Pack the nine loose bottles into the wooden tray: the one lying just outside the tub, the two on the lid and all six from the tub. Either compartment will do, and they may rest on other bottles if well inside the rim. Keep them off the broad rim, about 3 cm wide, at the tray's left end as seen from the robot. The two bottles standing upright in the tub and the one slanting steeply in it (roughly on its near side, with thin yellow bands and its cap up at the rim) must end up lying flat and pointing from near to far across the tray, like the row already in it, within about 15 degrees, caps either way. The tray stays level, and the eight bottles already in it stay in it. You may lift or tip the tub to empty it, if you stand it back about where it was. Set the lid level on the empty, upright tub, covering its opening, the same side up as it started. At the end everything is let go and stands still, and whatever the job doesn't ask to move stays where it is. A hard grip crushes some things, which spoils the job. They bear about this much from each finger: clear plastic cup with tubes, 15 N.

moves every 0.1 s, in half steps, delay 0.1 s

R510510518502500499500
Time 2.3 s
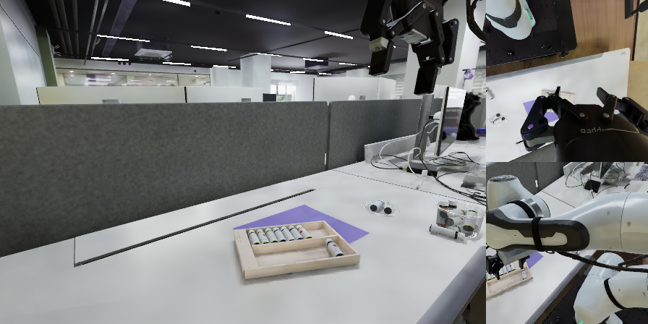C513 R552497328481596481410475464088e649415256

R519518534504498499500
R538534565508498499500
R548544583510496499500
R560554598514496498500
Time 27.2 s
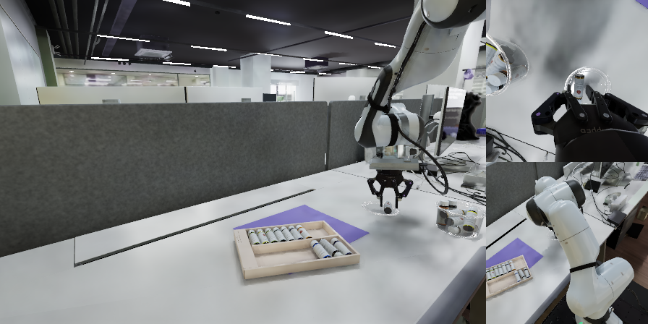C513 R630591446505600493415508552041e608451360

R497506503
R499502504
hold
hold
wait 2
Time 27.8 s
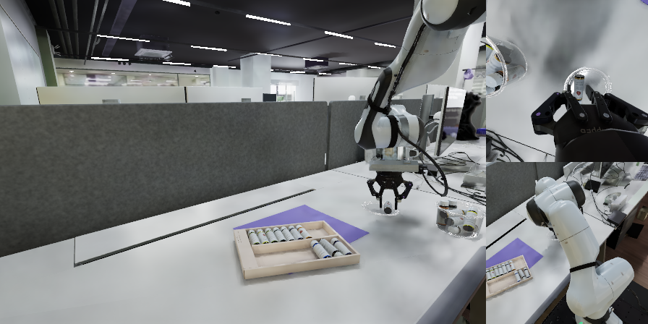C513 R630592446505600494415508552041e608452360

hold
hold
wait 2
R500500500500500500460
R500502500500500500460
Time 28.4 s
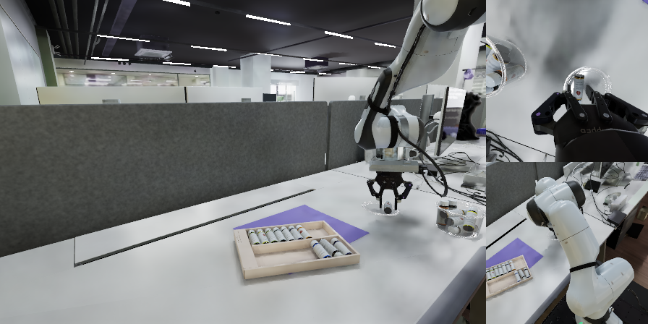C513 R630592446505600494415507551038e608452361

R500502500500500500462
R500500500500500500471
R500500500500500500476
R500500500500500500476
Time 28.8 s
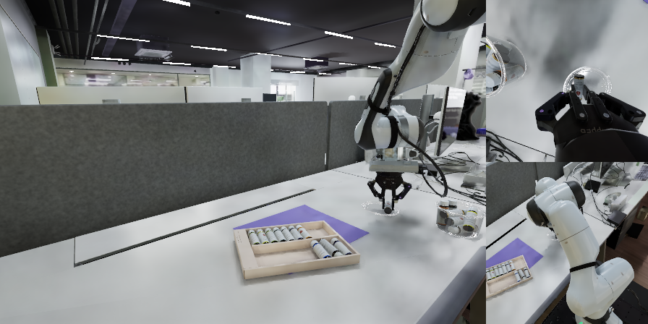C513 R630592446505600494415507551023e608451360

R500498500500500500476
hold
R499474498
R499452498
R465442471500492500490
R433452444500484500490
R402478419500480500490
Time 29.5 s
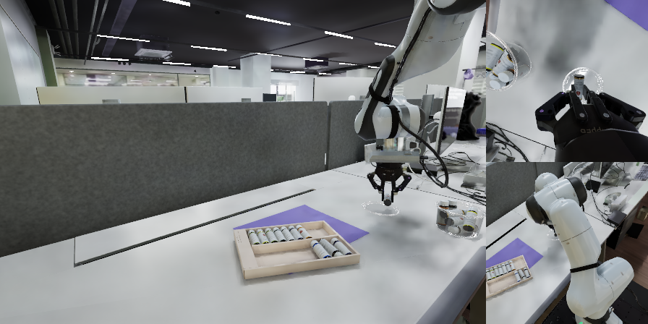C513 R623583442504600494412506546023e606444355

R396492414502478499490
R398498414501476502490
R397496416503476501490
R395494417501478502490
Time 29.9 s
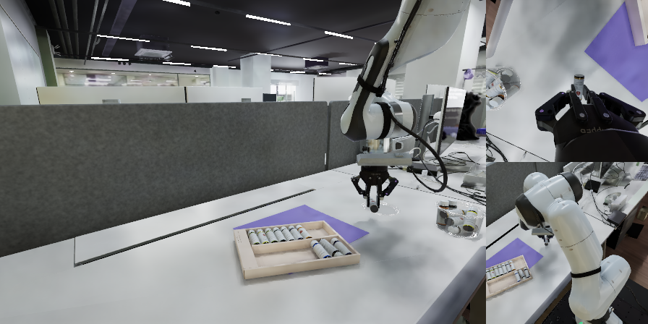C513 R600582425503600495405504530023e598434345

R395494417501478502490
R394496415501476502490
R397494416503476501490
R397494416503478501490
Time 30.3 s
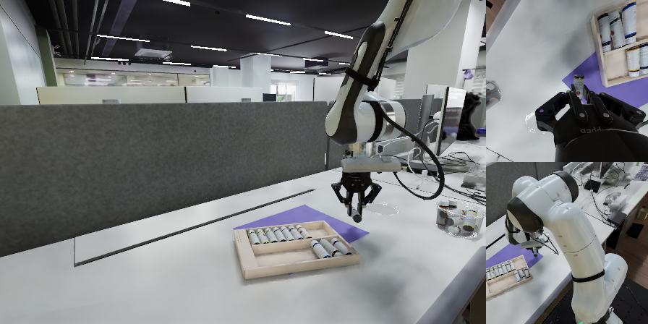C513 R577581408502600496401502513023e592429336

R395496417501478502490
R395496419501478502490
R395496419501478502490
R403498422502478499490
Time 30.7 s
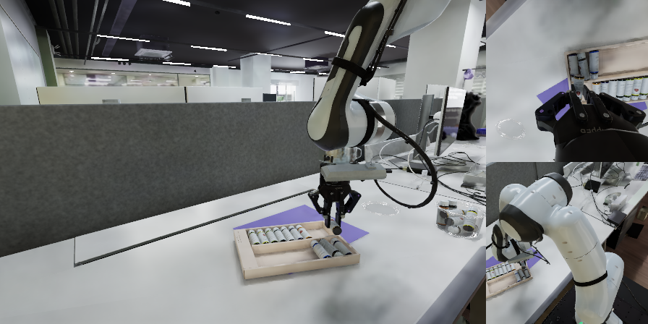C513 R554580390501600497400500495023e586426328

R411500428502480499490
R440510452500486500490
R463520472501492502490
R490516495
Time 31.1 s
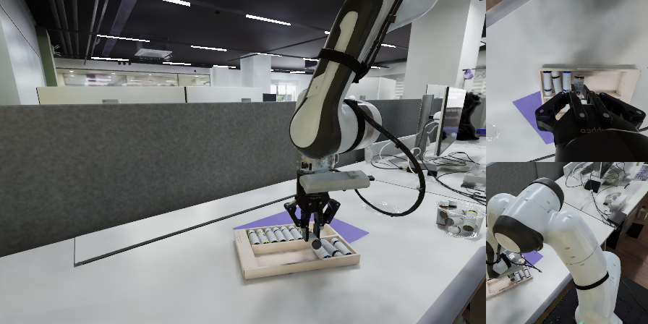C513 R540582379501600497401500484023e582426323

R495508497
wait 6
R500508500
R500516500504500501490
R500526500
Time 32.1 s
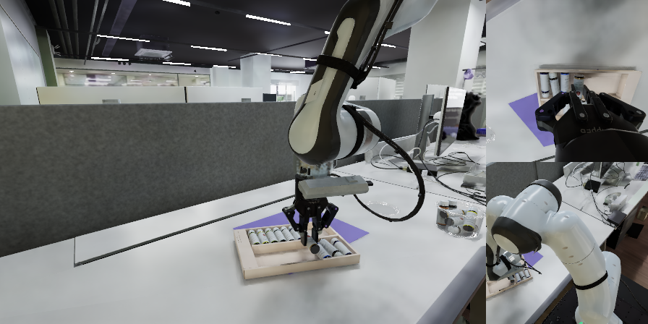C513 R540584379500600498401500484023e580428324

R498530501
R503526503
R506522506
R516514505
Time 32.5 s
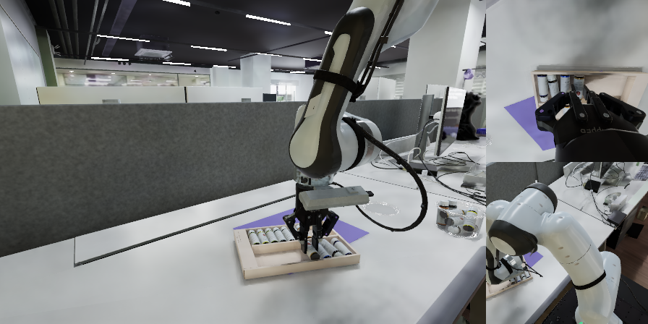C513 R541589379500600500401500484023e578430326

R518508505
R511504503
R504502501
hold
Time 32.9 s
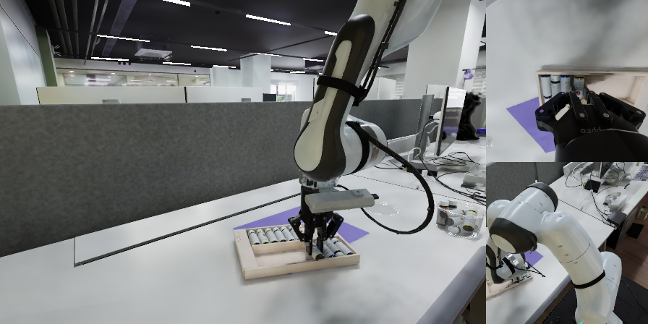C513 R543590379500600500401500484023e579431327

hold
hold
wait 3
R498500501500500500514
R498498501500500500508
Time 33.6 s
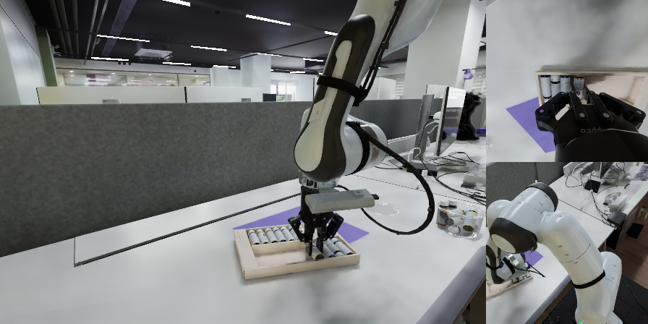C513 R543590379500600500401500484023e579430327

R501474502500500500508
R503452501
R534430508503494501500
R564426517508490504500
